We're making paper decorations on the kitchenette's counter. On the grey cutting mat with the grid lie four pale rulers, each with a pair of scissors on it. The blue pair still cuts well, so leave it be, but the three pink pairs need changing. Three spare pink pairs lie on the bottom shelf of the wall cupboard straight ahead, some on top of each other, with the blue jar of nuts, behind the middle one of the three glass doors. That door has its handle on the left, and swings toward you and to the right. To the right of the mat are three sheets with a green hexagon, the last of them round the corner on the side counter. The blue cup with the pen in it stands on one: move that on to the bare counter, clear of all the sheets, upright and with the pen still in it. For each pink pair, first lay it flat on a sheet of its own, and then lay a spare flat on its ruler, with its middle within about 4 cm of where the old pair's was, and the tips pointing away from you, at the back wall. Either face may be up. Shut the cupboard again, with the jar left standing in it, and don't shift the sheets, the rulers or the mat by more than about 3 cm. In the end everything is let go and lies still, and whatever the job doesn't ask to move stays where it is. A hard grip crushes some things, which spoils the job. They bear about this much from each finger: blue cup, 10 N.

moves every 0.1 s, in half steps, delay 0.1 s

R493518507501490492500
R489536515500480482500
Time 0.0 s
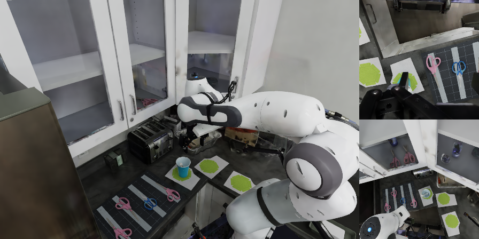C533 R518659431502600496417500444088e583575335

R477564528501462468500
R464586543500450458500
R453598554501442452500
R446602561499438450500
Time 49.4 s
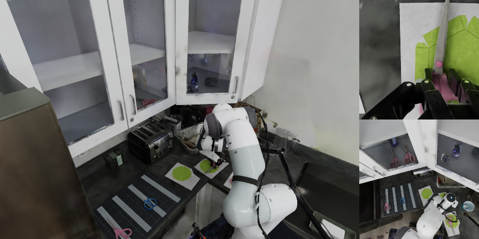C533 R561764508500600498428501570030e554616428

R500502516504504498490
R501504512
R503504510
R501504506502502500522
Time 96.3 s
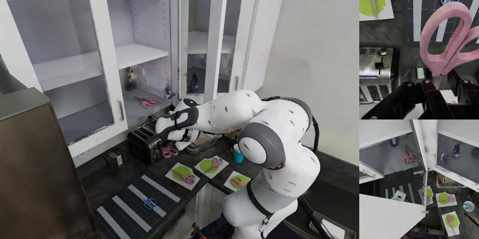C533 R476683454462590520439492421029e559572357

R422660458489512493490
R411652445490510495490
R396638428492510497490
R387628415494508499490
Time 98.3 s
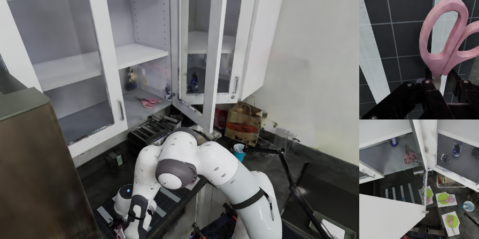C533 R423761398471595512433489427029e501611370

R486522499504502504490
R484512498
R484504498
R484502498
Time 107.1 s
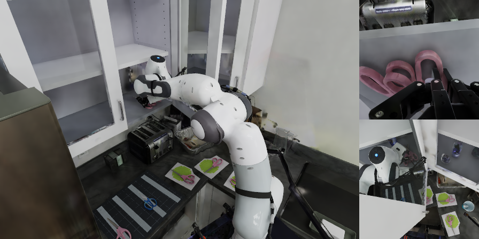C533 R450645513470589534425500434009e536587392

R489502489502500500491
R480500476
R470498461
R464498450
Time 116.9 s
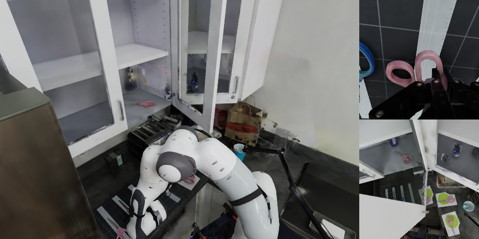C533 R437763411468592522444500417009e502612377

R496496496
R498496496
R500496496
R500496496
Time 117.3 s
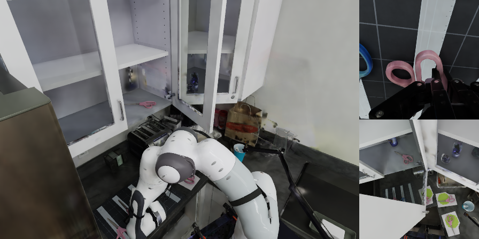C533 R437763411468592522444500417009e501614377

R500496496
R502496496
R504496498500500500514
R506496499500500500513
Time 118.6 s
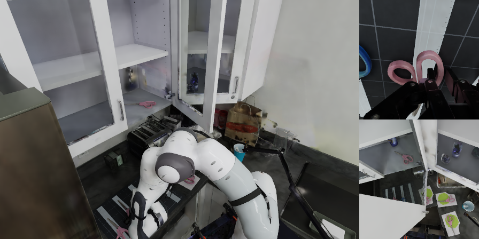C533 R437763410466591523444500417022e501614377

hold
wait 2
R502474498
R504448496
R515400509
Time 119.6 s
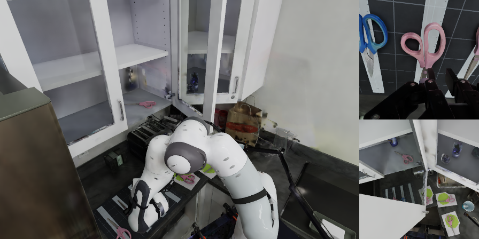C533 R439742417464590525443499418022e513598376

R577358604502502498500
R573362603502500500500
R567362601502500500500
R561358596504500500500
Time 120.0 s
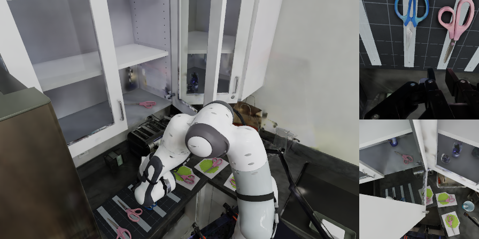C533 R449721435463589527440500420022e530584376

R554354591504500502500
R546352585504500504506
R541350580502500504506
R537348578502500504508
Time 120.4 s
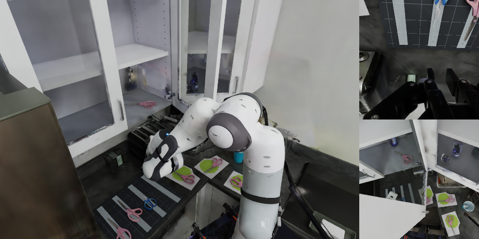C533 R457699451462587531438501421028e546576373

R531346577502502504500
R523340580503504506508
R518338584503506506505
R516336588503506506509
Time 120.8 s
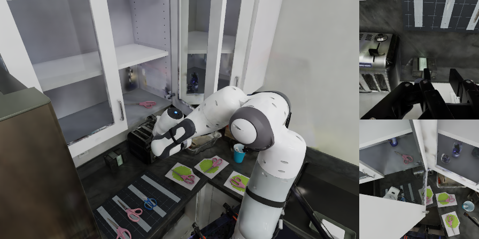C533 R463677462460585534437501423037e561572369

R516336590503506506505
R509338595504506504509
R505340599506506505505
R485360619506504503509
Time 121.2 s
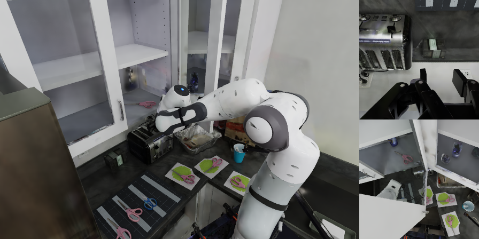C533 R467652474457582537433499426047e568572366

R465378635506502503500
R438420647
R411456652
R407490632
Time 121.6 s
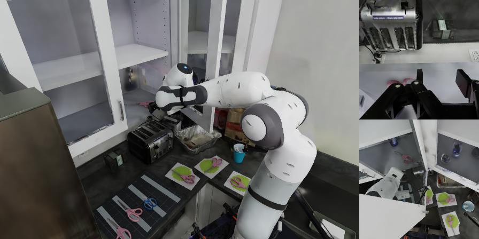C533 R466635491456580540431498427051e563573370

R409508610
R429512576
R447504547
R461496528
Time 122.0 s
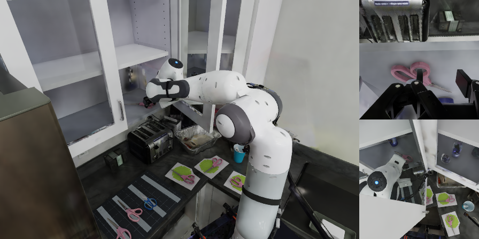C533 R458638502458581541431500428051e552576377

R470490517
R473490512
R475492512
R477494512
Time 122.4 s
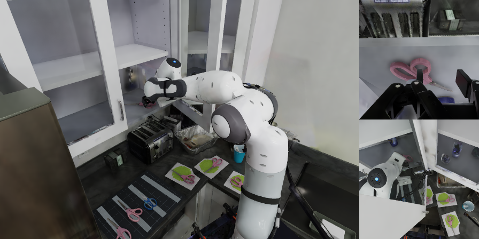C533 R457637503457581540432500427051e550577379

R481496512
R487498509
R494498503
hold
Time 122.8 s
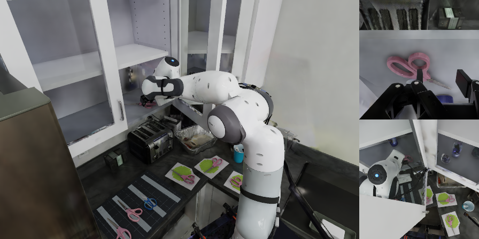C533 R455637505457581540433500426051e547578380

R501498494
R503498494
R503500494
R503500494
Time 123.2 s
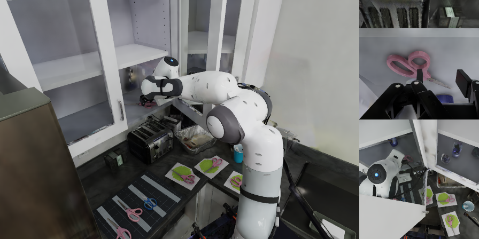C533 R454636505457581540433501426051e547578380

R503500494
R503500494
R503500494
R505500494
R489510507
R474522522
R467536527
R465550535
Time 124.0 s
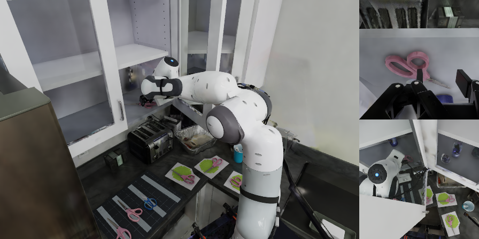C533 R453638505456581539432499426051e546578381

R469548533
R473540532
R479522528
R484512525
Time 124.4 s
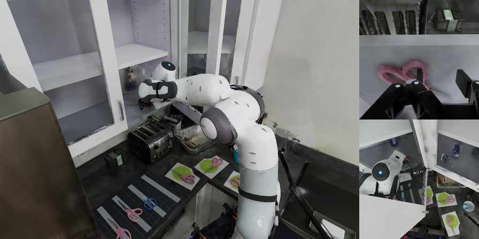C533 R451643506457582538433499426051e543580383

R475512512
R464512501
R451512489
R442512480
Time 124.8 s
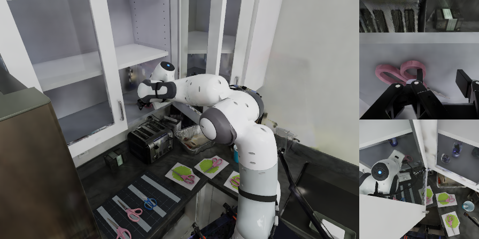C533 R448643505456582537434499425051e542580383

R438512476504504500500
R440512476504506500500
R451508485506506501500
R462506494506506501500
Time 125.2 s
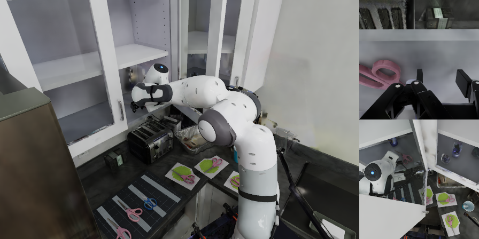C533 R440644498456582536434497425051e540581382

R477504506508506499500
R487504513508506499500
R494484518508506499500
R498464522506504499500
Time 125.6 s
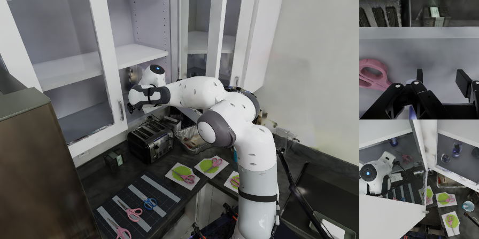C533 R438644497456582537433498425051e540581381

R512452543506504501500
R528448565504504498500
R536462570
R532476565
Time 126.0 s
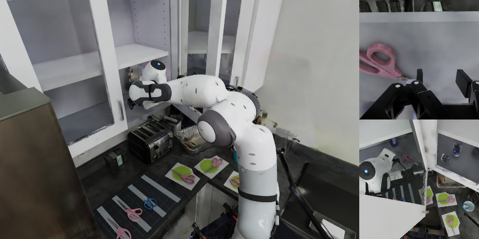C533 R441637502456581539432498426051e540581382

R516492548
R499504532
R490508523
R488508519
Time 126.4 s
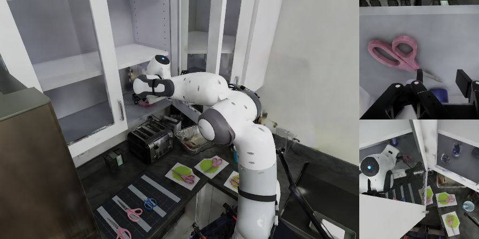C533 R444635506457581539432499427051e540581384

R490506517
R493506515
R495504512
R497500506
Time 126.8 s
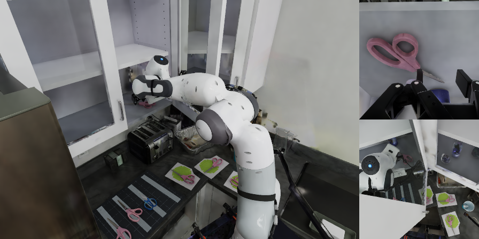C533 R443636508457581540432500427051e539582385

hold
R500496498
R500498496
R500500496
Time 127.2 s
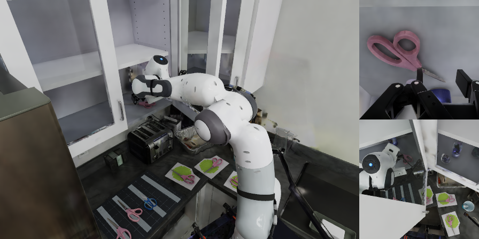C533 R443636509457581540432500427051e539583386

R502500496
R502500496
R502500496
R502500496
R502500496
R502500496
R520512500
R536524503
R540536504
R538542502
R522536498
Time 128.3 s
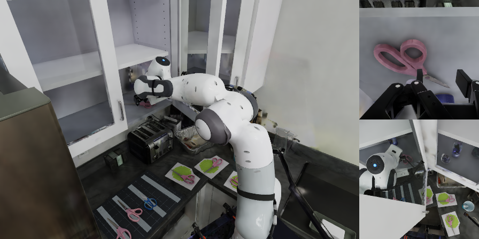C533 R447640510458582538432500427051e539583386

R511532495
R505524494504500504500
R503518494506500505500
R504510498506500505500
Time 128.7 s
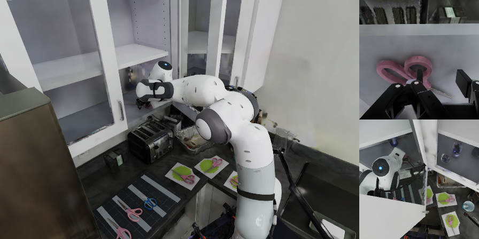C533 R448645509458582538432499426051e540583386

R504504498506500503500
R504500498
R504496498
R504496498
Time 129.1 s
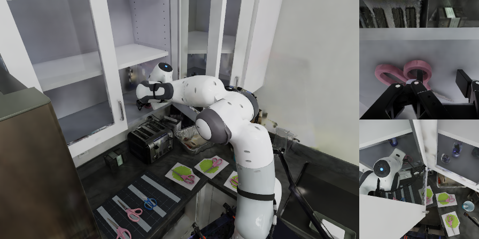C533 R448646509458582538433499426051e540583386

R504496498
R504498498
R504500496
hold
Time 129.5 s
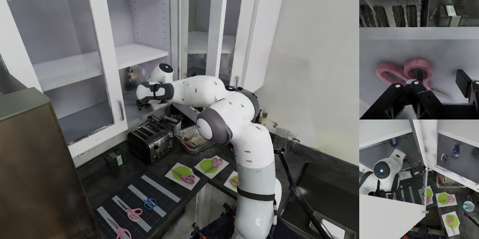C533 R448646509457581540432500426051e540582386

hold
hold
hold
hold
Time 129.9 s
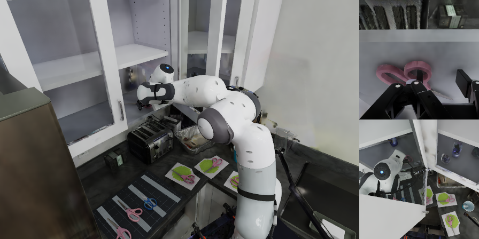C533 R448646509456581540433500426051e541582385

hold
R488500495
R479500486
R470500479
R464500475
R463500470
R463502470
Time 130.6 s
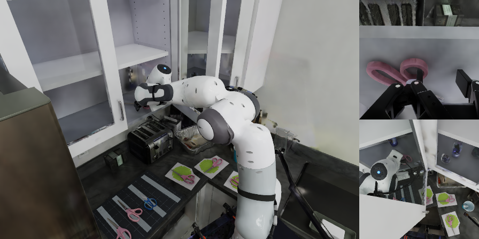C533 R444645505456581539434500425051e540582384

R465504471
R465504471
R470504475498506500500
R474504477498506500500
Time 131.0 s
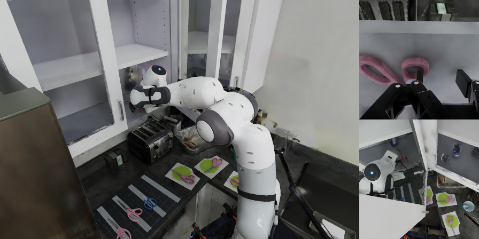C533 R438645501456580539434500425051e539582383

R485506487498506500500
R493508493
R498506498
R500506500
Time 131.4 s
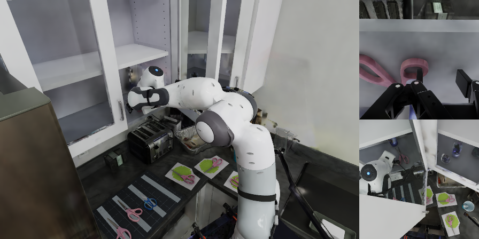C533 R436645499455580539434500425051e538582383

R500506500
R500506500
R500504500
R500504500
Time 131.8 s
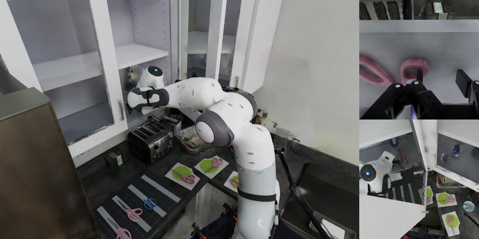C533 R436645499456581540432500426051e538582382

R500504500
R500504502
R500504502
R500504502
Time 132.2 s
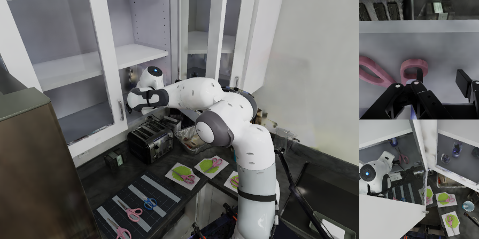C533 R436645499456581540432500427051e538582382

R500504502
R502488504
R504470504
R516456526500494498500
R526442543500486498500
R536442566500478498506
